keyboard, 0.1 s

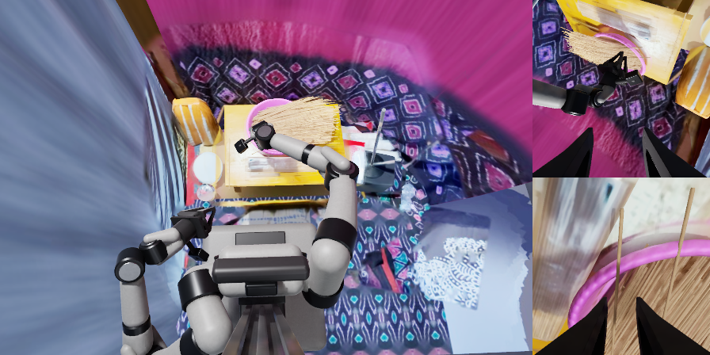R 6 1113 504, 12 99 6, -47 1 88, 22. L -161 861 176, 43 62 65, -86 50 9, 38. Camera 1196, 1 95 31, 100 -1 0

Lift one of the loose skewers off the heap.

R> d1 z2 L> d2 x1
